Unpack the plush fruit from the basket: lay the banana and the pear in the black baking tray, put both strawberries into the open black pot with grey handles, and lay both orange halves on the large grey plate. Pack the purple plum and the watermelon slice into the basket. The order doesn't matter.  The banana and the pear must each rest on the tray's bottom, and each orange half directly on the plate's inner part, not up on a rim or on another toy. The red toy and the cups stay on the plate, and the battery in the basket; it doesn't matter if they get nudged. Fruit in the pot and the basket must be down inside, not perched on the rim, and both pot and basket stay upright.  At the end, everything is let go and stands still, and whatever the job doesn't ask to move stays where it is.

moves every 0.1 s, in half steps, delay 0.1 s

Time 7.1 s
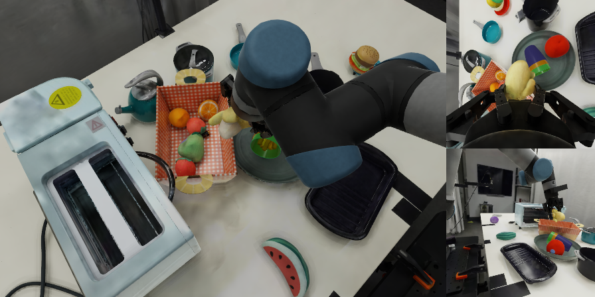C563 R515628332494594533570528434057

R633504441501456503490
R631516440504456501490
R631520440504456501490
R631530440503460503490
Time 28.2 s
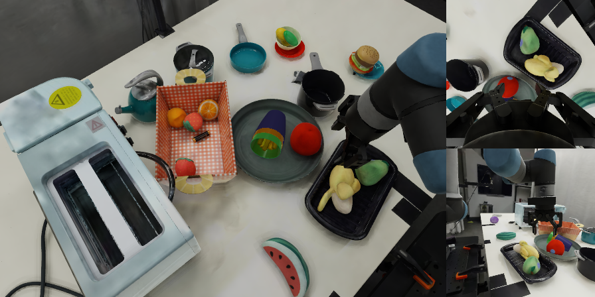C563 R561640324494599512496512401072

R348478542506496496500
R348486542506498496500
R348490542506498496500
R349494545
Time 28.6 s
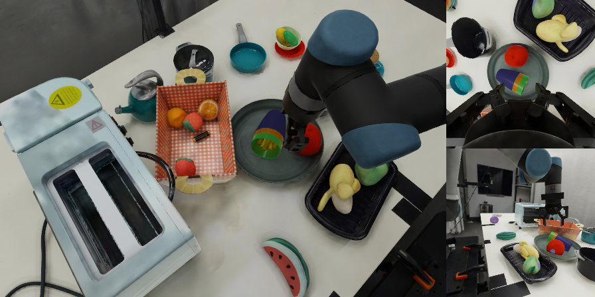C563 R533637332497599516498516401072

R349496543503498497500
R348500542503498497500
R346504541506496496500
R357506539
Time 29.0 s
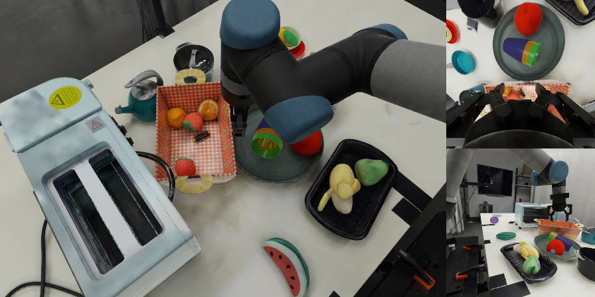C563 R505636341499598518500518402072

R369506537
R404506526
R431506516501500498500
R468504506
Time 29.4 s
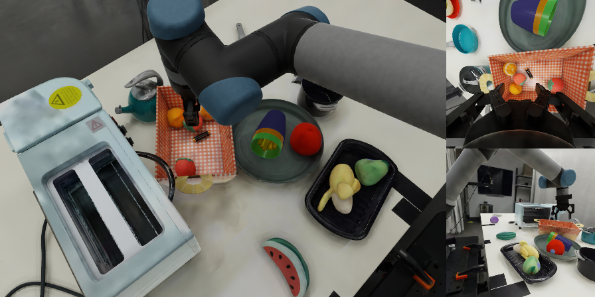C563 R484637347499598519501519402072

R485500501
R498500499
hold
R499514502500500500488
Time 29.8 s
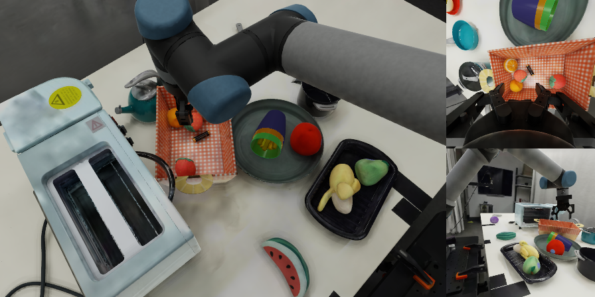C563 R481637348500598519501519402072

R498530506500500500488
R498564512500500500489
R499588516
R502596520
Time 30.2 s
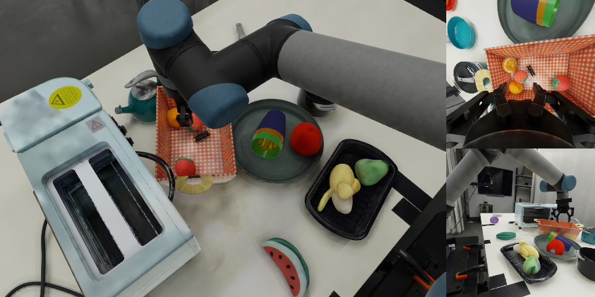C563 R481644349500598520501520402060

R502588518
R502566513
R503548510
R502534507
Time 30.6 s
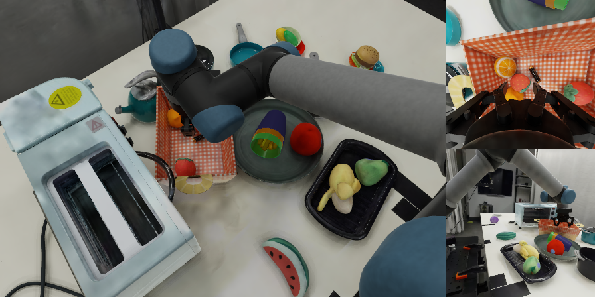C563 R480658352500598520501520402060

R504532508
R502522505
R503510503
R502504501
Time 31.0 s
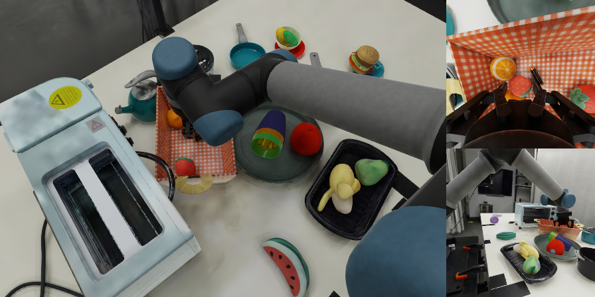C563 R480662352500598520501520402060

R502504501
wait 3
R500500500502500501460
R500500500502500501460
R500500500500500500460
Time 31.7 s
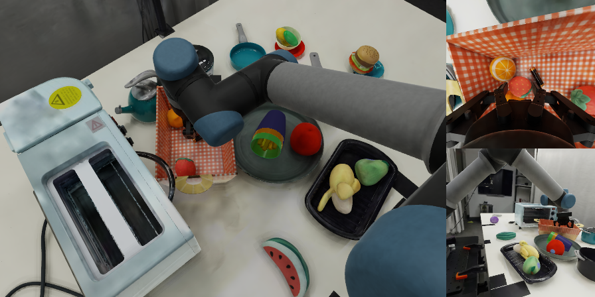C563 R481663353500598520501520402050

R500496500500500500460
R500496500500500500460
R499498502500500500460
R499496502500500500460
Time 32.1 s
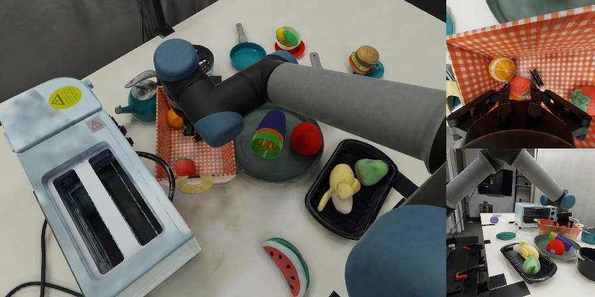C563 R481663352500598520501520402040

hold
hold
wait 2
R501484498
R499470496
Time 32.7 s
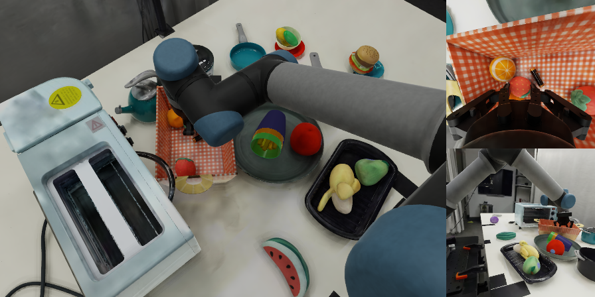C563 R481663353500598520501520402040

R500438487
R500414483
R514394484
R527394490499500497490
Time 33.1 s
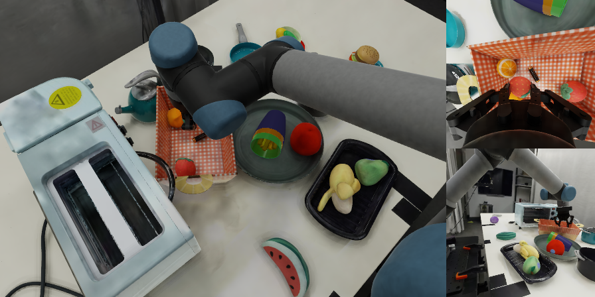C563 R482652351500598519501519402040

R569404507496504492490
R602414523493506489490
R634430536490508486490
R639440540489508483490
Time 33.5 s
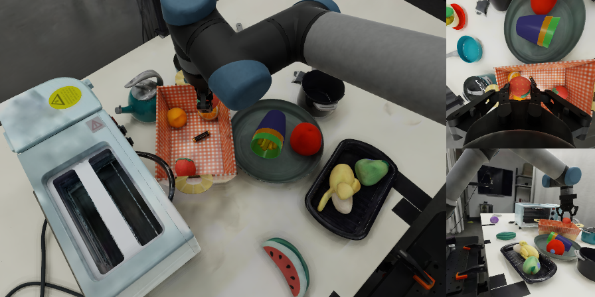C563 R495635352505599516499516401040

R645462544488510481490
R647476545488510481490
R649496546488510481490
R649504546490510482490
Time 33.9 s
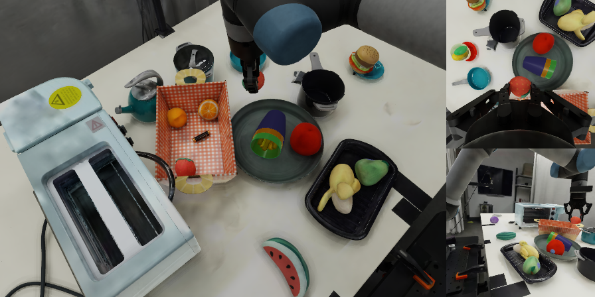C563 R522629360518598507495508400040

R649516548490510482490
R647524547490510482490
R636534541491508484490
R625536537492506487490
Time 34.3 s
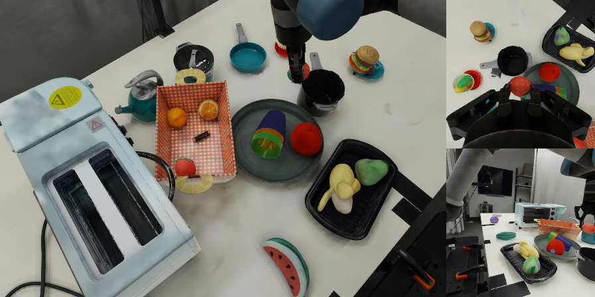C563 R549632369529596499489503401040

R590532527494502492490
R563526520498502495490
R527516507
R512512502
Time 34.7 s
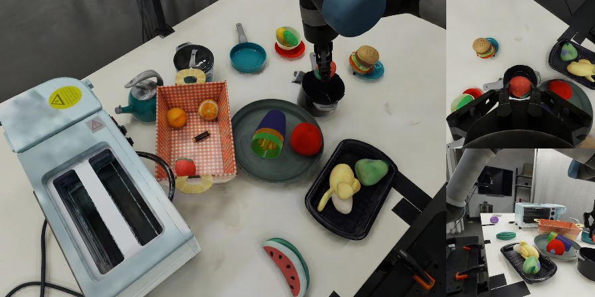C563 R565636374534594497487501401040

R500508500
R500508500
R500504500
hold
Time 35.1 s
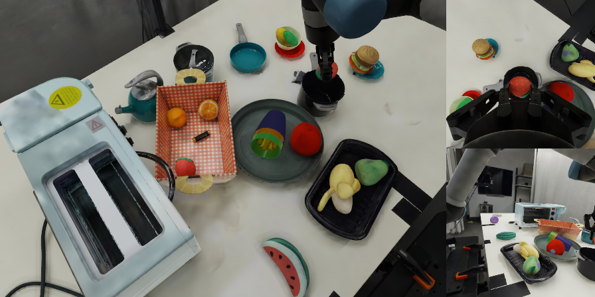C563 R566637374534594496487501401040

hold
R503518499499500502490
R505534498501502504490
R512560496500506511490
R517576495501508515490
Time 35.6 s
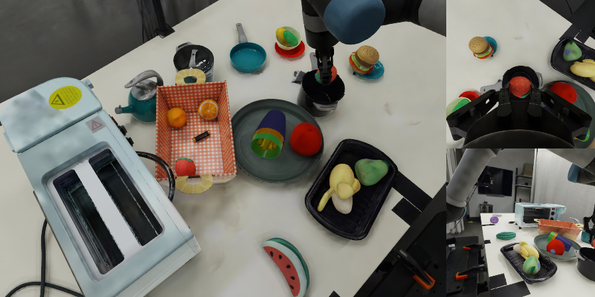C563 R566641374533594496486501401040

R517570495500506513490
R514554496500502506490
R511536500
R509532499
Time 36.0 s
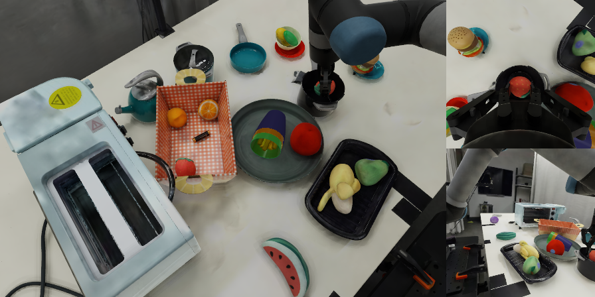C563 R569652373526596495483500401040

R504518499
R503508499
hold
hold
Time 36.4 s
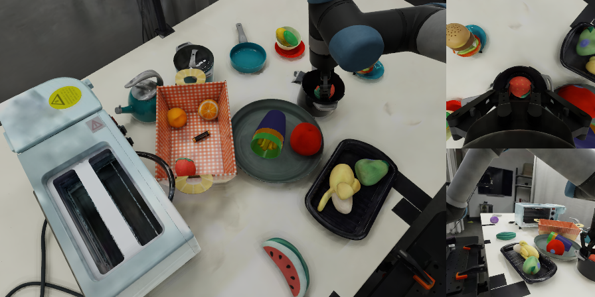C563 R570655373526596495483500401040

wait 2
R500500500500500500515
R500500500500500500515
R500500500500500500515
R500500500500500500509
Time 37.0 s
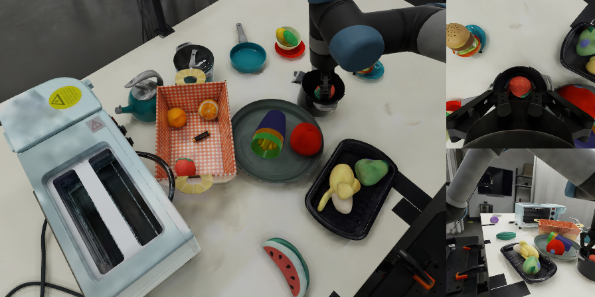C563 R570655373526596495483500401050

hold
hold
hold
hold
